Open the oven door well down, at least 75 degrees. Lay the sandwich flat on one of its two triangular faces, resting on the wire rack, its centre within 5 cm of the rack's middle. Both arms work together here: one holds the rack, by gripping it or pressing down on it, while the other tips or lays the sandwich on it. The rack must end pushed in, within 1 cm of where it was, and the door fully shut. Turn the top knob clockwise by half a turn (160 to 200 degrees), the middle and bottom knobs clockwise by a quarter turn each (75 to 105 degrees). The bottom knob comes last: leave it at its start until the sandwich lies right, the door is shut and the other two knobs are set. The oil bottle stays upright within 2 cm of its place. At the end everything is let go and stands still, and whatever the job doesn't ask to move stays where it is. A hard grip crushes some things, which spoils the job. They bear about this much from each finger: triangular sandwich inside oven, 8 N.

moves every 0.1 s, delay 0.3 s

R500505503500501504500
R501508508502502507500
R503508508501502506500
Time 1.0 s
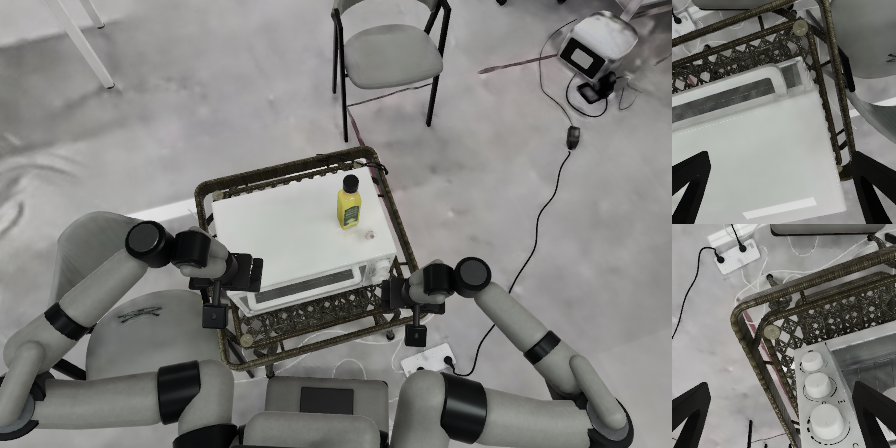C565 R542745310501600499400501505089e599679249 L448714313500600502400500504089e386665254

R504508506502501505500
R502509509504502508500
R504512508503503508500
R505512507502503507500
R503511507504503507500e501492496
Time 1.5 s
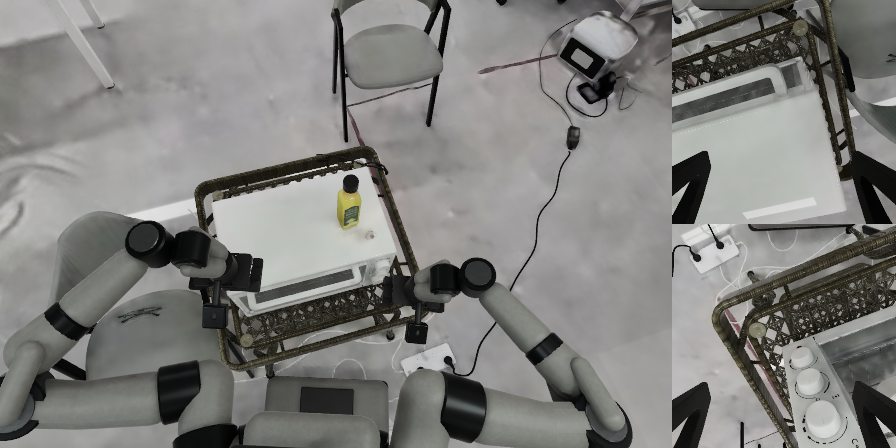C565 R541748313489599502401488508089e599680249 L448714313500600502400500504089e386665254

R503512508506503508500e501487495
R504512508507503508500
R504507508505503505500
R503509505505503506500
R502510508509503508500
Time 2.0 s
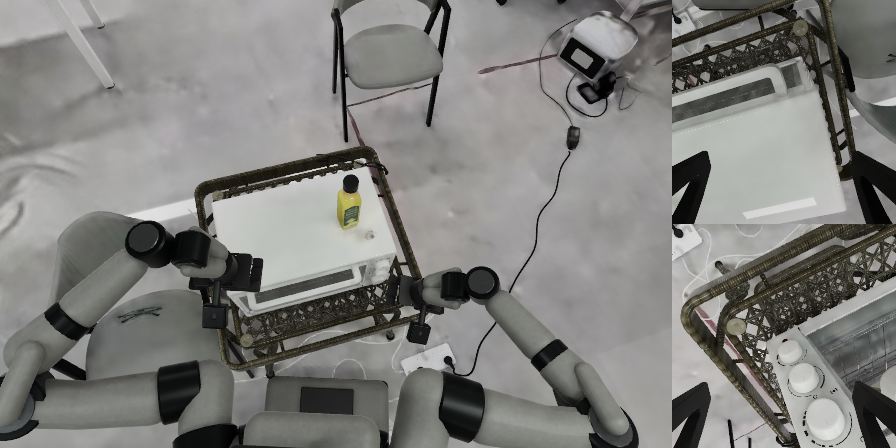C565 R541755316474596511405472511089e600679246 L448714313500600502400500504089e386665254

R504512506509503507500
R500512504509503509467
R499512505511504510467
R500510500507502507481
R499508500509502507500
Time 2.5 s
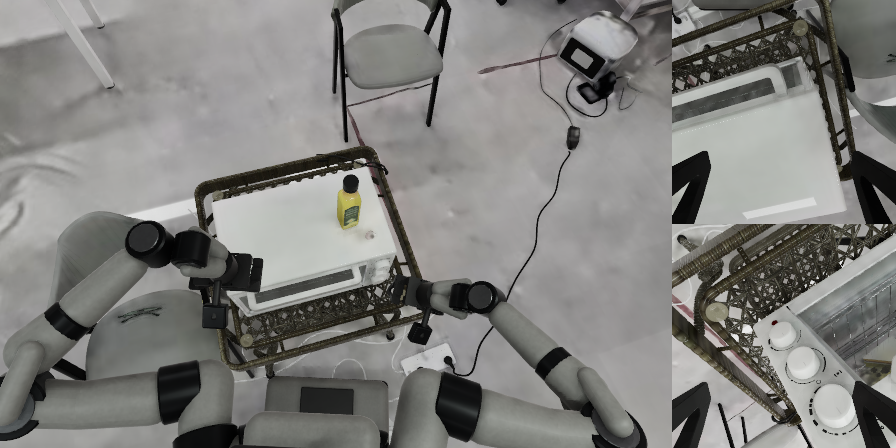C565 R542760321462589526410458513082e600675244 L448714313500600502400500504089e386665254

R498508504513504509500
R498510502515505509500
R496510498514505509500
R495507499515506509500
R495505500516506508500
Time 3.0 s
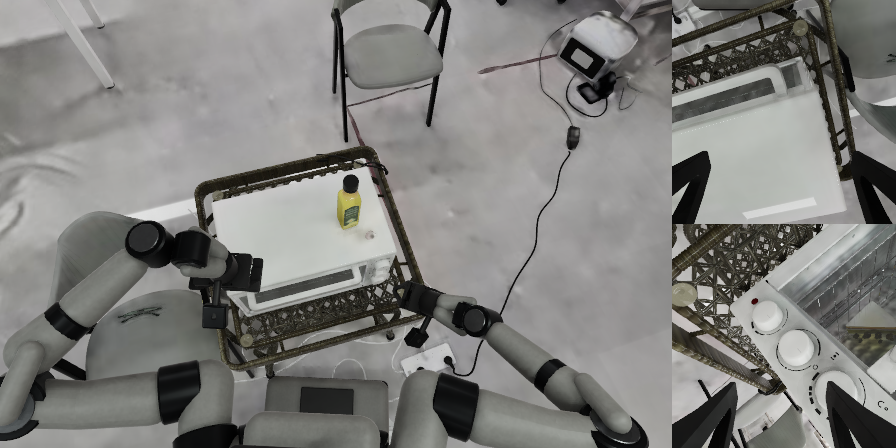C565 R542765323453575546419443509055e600675243 L448714313500600502400500504089e386665254

R493503499516507507500
R491501499516508507500
R490498499515509508500
R490497500515509508500
R490495503515509508500
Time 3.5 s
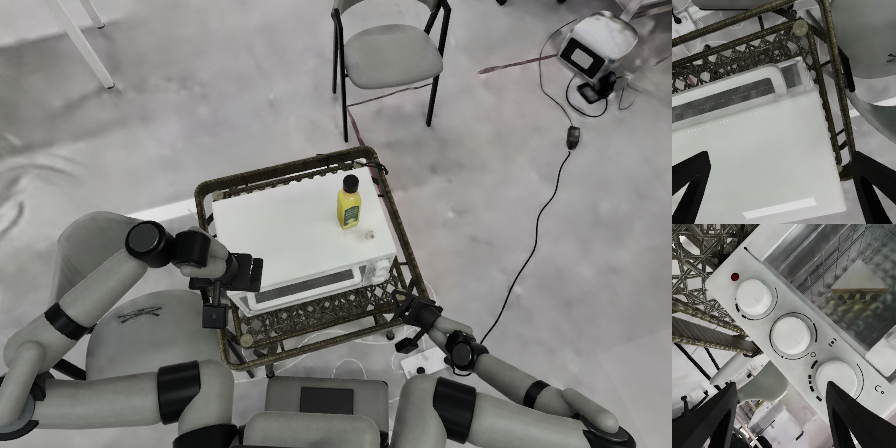C565 R541769323453553571426433501055e600684240 L448714313500600502400500504089e386665254

R491494504515510508500e491536489
R493493506513509508500e489531493
R492487513512506508500
R494481518514505507500
R496493508507503504500
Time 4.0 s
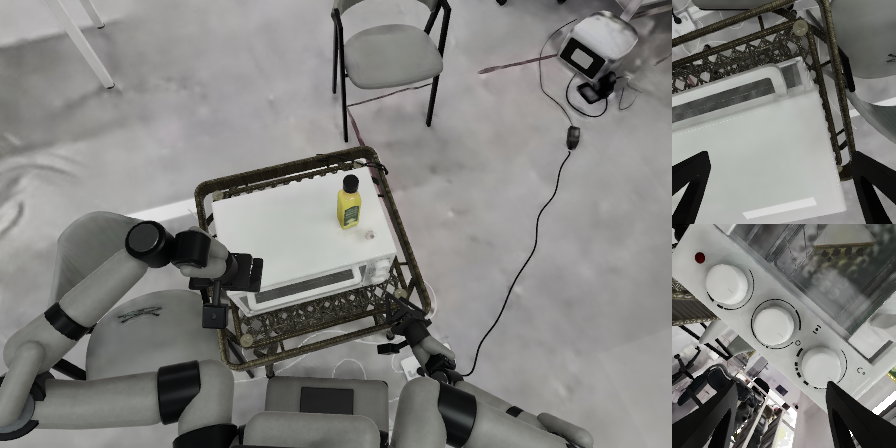C565 R536771321462530587435424498055e598701234 L448714313500600502400500504089e386665254

R497496506504503503500
R498494507504502504500
R497493509505502504500
R498494507504502503500
R498495507503502504500
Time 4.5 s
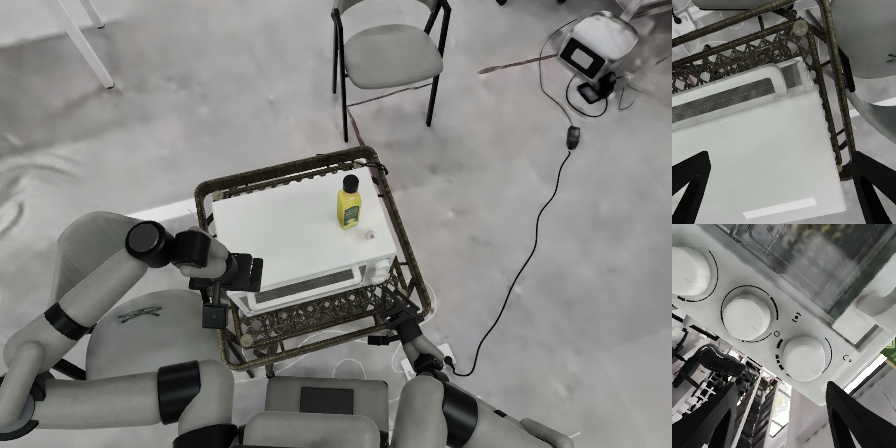C565 R534766326466514593441420491055e594710231 L448714313500600502400500504089e386665254

R498494507504502503500
R499495506504502503500
R499495506503501503500
R499495505503501502500
R499495506503501502500
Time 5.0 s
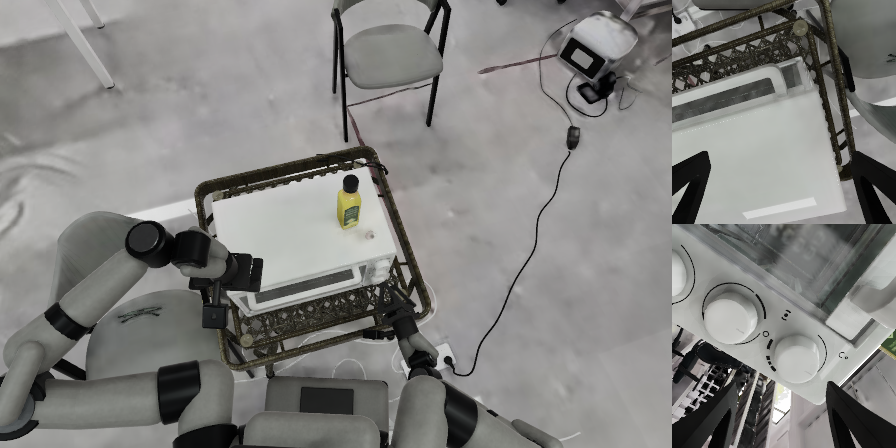C565 R533765329469508595446417490055e591716230 L448714313500600502400500504089e386665254

R498495506503501503500
R499494507503501503500
R499494507503501503500
R499495507503501503500
R498495506503501503500e493512494
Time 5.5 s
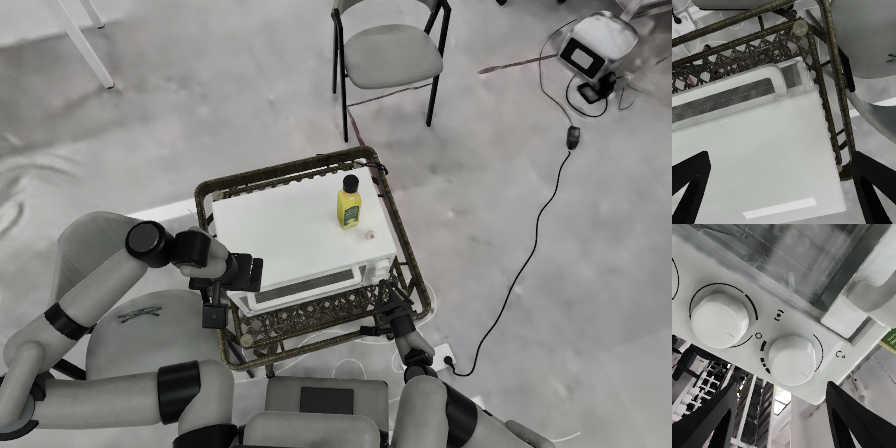C565 R532764331471504596449415488055e589719230 L448714313500600502400500504089e386665254

R499495505e495509494
R499498501
R497498500
R498496501
R498496501
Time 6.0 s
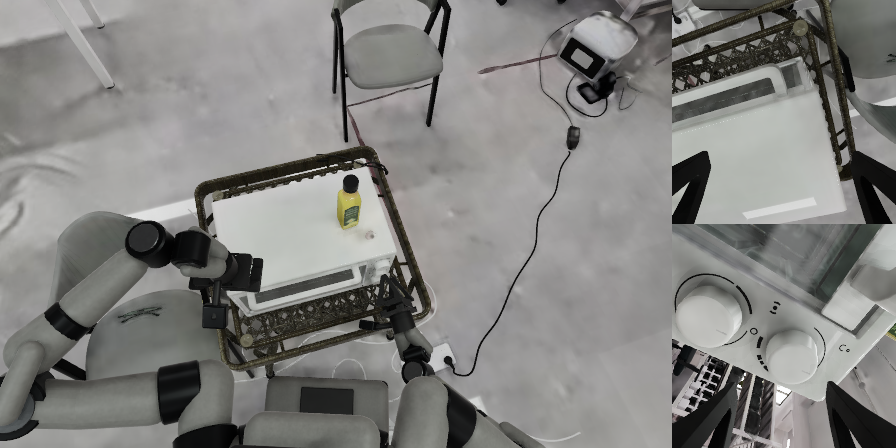C565 R533764333473500596452413487055e587723228 L448714313500600502400500504089e386665254

R498496501
R499498501
hold
hold
hold
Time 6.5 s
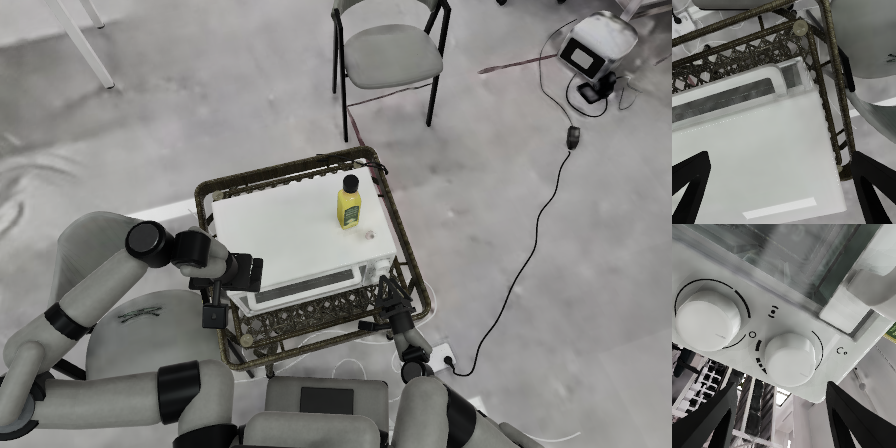C565 R532764333473500596452413487055e587723228 L448714313500600502400500504089e386665254

hold
R498499504 L501501500497499497500
R496499508 L503503500495498495500
R496498511 L504505500492496492500
R498500512 L505507498489496491500
R497501511 L505507499488495490500e506484507
R497501511e492510499 L506507498488495490500
R497500511e492510499 L505506498489495490500
R499499512 L505505498489494489500
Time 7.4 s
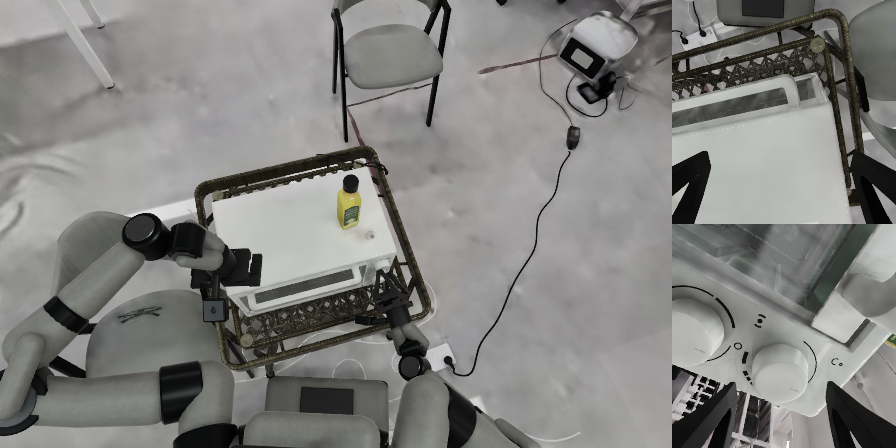C565 R530762337472499596453413485055e585725229 L449716313511599491401511497089e387663256

R499502506499501500473 L504507497488492490500
R501503502499501499473 L504507497489491490500e502497503
R501501501499501499484 L505506497490491491500e501498502
R501500501500500500490 L504504497490491492500
R500500500494500517490e495507493 L504501497490491492500
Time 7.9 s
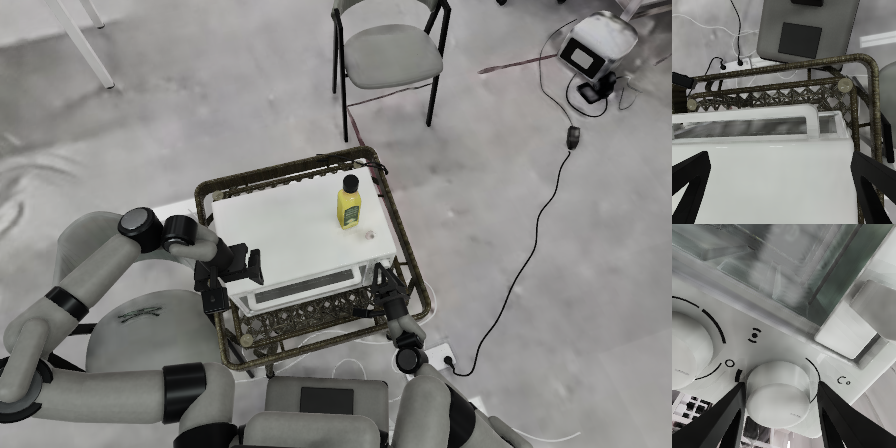C565 R529762341473499596453413486042e582729230 L452719311530592473405525482089e389660258

R500500500489500534490e491511488 L502504496489489492500
R499499501485500546490 L502503496490489492500
R499501500483500552490 L502501495491490492500
R499501500482499554490e479519479 L502499495491490492500e499496495
R499501499482499553490e473523474 L502499495491491492500e502490498
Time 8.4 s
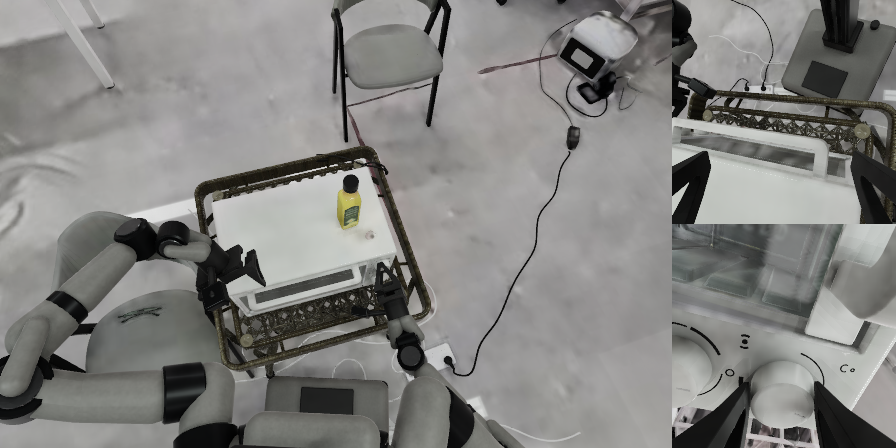C565 R529762341473500596483402495039e580731227 L453722309547580463414533461089e388662258

R498502499481500554490 L502499496491490493500
R498502499481500554490 L501500495490490493500
R499502500482499553490e469518480 L500500494490490493500
R499503500482499554490e465518479 L500499494491490492500
R497503499482499555490 L499501494491490492500
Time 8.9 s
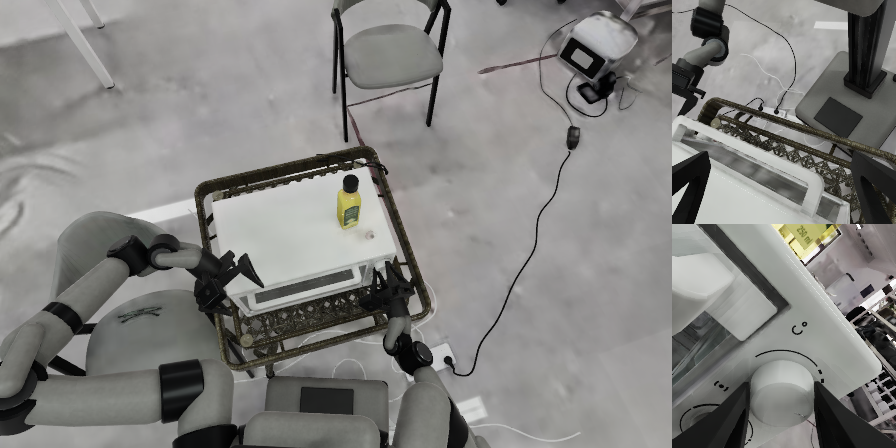C565 R529762341473499596571433520039e570739219 L453723305563565459427533440089e387661256

R498502500482499554490 L499501495490490493500
R497502500481499553490 L499501495490490493460
R497502499482498553490 L500501494490490492460
R497502499483498551490 L500502493490490492468
R496501499484498549490e495502499 L500502493490490492489
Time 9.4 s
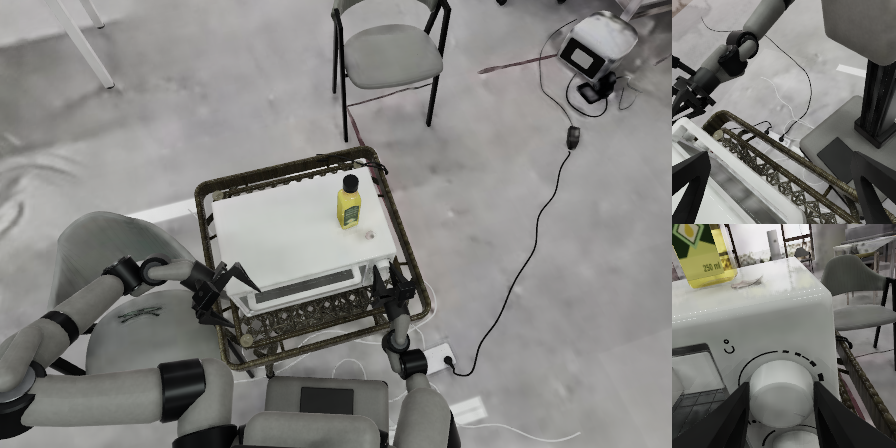C565 R529762341473499596592529526039e558744212 L454724301578549460443528423082e388657255

R496501499490498528490e503499502 L499503493490490491500
R496501500497499507490 L499504493490490491500
R498500495501499497518 L500504493490490491500
R500500489502499494518 L500504493490490491500
R501501486503498492514e515491491 L500504493490490491500
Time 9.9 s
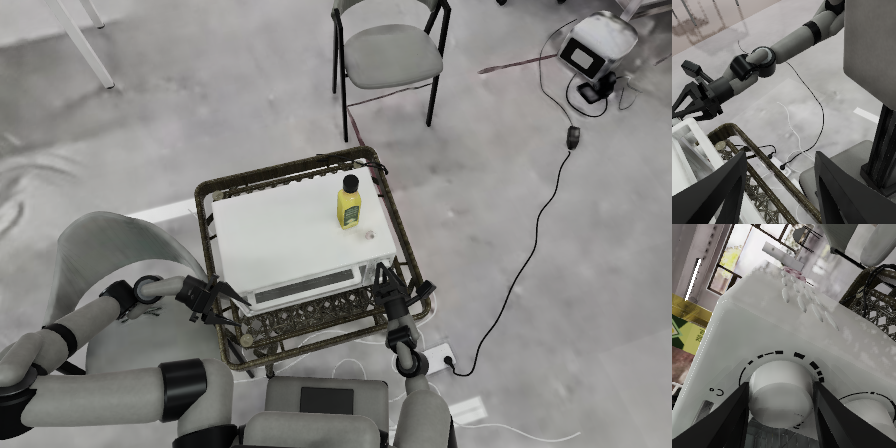C565 R530762341474499597547587513039e554746209 L453725298590530468461520410043e389657255

R503506485502499490500e518489492 L500505493490490491500
R501510491504499486500 L501505493490490491500
R499513496505499483500 L501505493490490490500
R498516498505499483500 L501505493491491490500
R499515499505500483500e510497508 L501506493491491490500
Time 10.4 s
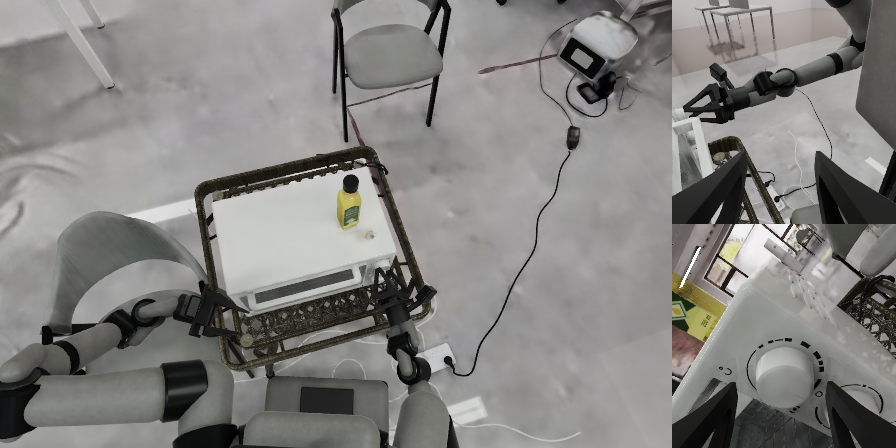C565 R530762337473498596559579518055e558743207 L453728294597512480479507402043e388660254

R499513500505500482500e512497510 L502506493490491489500
R500514500505499481500 L503506493490491489500
R501514500505499482500 L503506494491492489500
R500515499505500483500 L503506495491492489500
R500514500505500483500 L502507496490492489500
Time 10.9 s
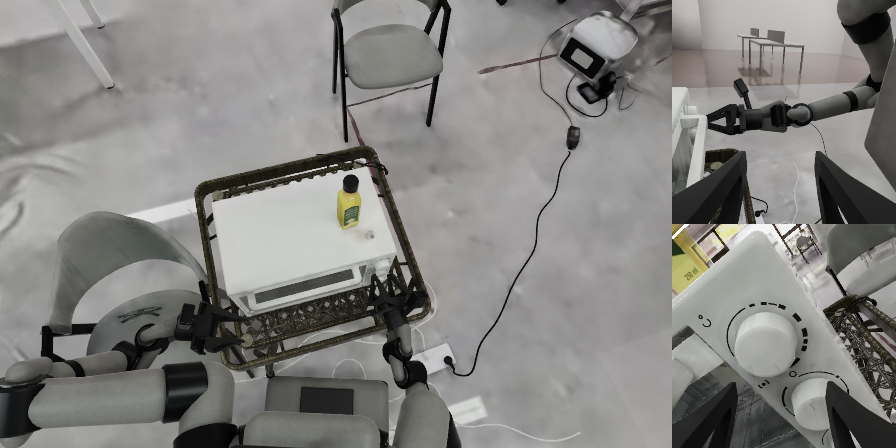C565 R530769336473499596580555523055e561743209 L453731291600494497497491400043e387665253

R500514501505500483500 L502507495490492489500
R501512502506501483500 L503508496490492489500
R501512502506501484500 L503508496489492488500
R498508506504500488500e499502511 L503508497490492488500
R497504511503500490500e499503513 L503509497490492489500
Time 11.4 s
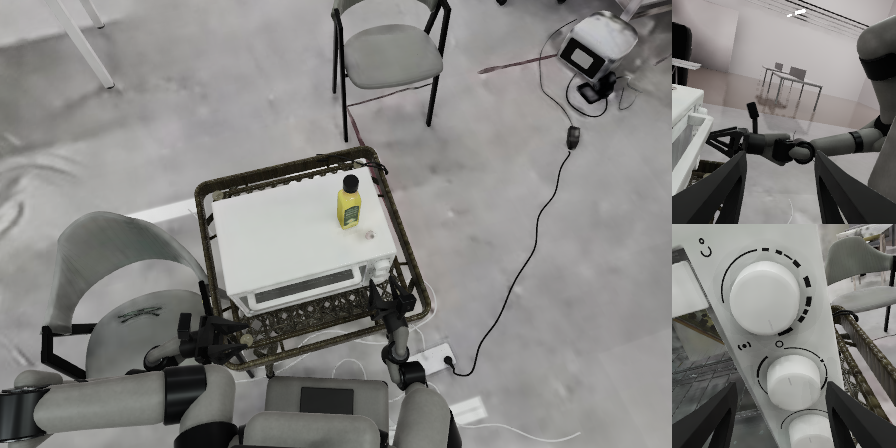C565 R530776336472500596593524528055e560744212 L453734290597478514508474404043e385673250

R497498514503500492500 L503509498490492489500
R498499513502501494500 L503509499489492489500
R498501507501501497473 L504510500489492489500
R499503502500500499473 L504510500490492488500
R499503500499500500485 L503510501490492488500
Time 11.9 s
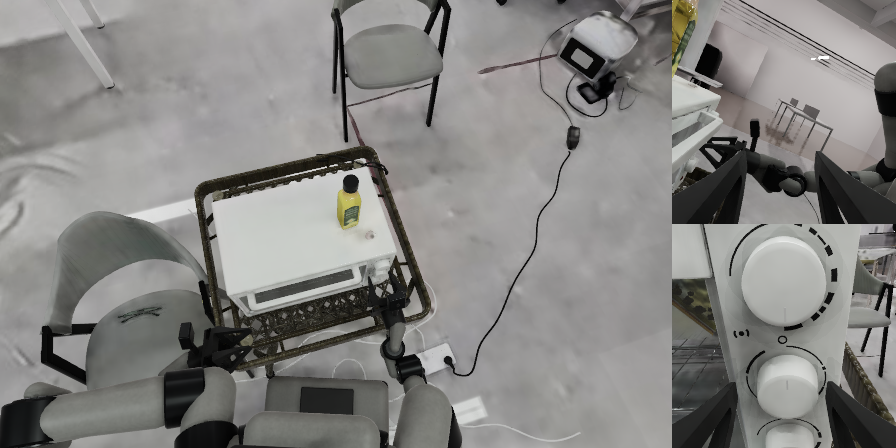C565 R529778340472499596596503528055e559745217 L454739289588467533516455412043e384682247

R497504499499499500490 L504510501490492489500
R497504499493499520490 L504510502490492489500
R497504499486498540490 L503510504489491489500
R496503499482498550490 L502511506488491489500
R496505498481497552490 L503511507488492489500
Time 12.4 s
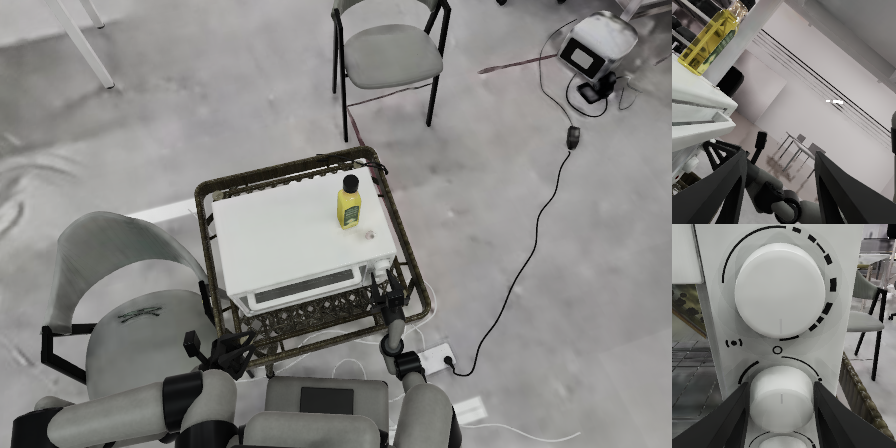C565 R529777342473498596596506527039e558746218 L455744290576460551518438424043e384690242

R495504498482497553490 L503512508489491490500
R494503498482498553490 L503511508489491490500
R494502498483498552490 L502511508488491490500e505510497
R493501497483497552490 L502511509487491491500e504507499
R493500498491498530490 L502508514489492492500
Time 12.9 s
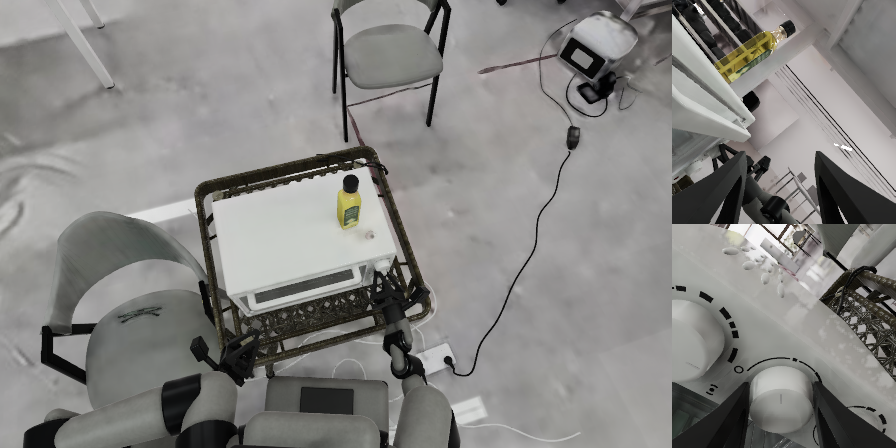C565 R530778342474499597552584515039e557746215 L456749293561460568516422440043e385697238

R493499498498498509490 L500506517490491493500
R496498493500498501518 L502506510490492493500
R498498487500498501518 L502506507492494494500
R501498485500499501514 L501506506493495495500
R505503488 L501504505494496496500
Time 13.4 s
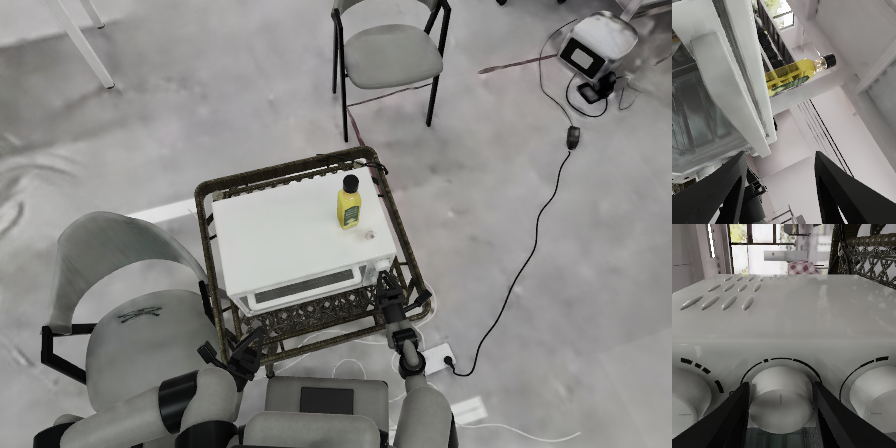C565 R530778342474500597500600500041e554747213 L457754297544469584512409461043e387701236

R506501490 L502503504495497497500
R507499492e512494495 L502503504495497498500
R508500492e513493496 L502503505496497497500
R507500493 L501503505497497497500e502501505
R507500493 L500502505497498498500e502500506
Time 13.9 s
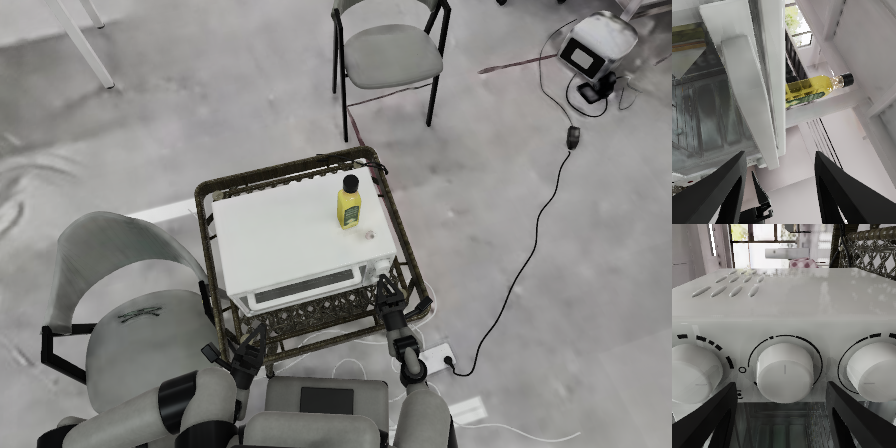C565 R530778337473499596499600501055e555745209 L457756300537476590510405471043e387703235

R507500494 L500499506498499499500
R506500494 L500499506499498499500
R503499495 L500502503
R503499496e510495499 L501502503
R503499496e512494500 L501501504
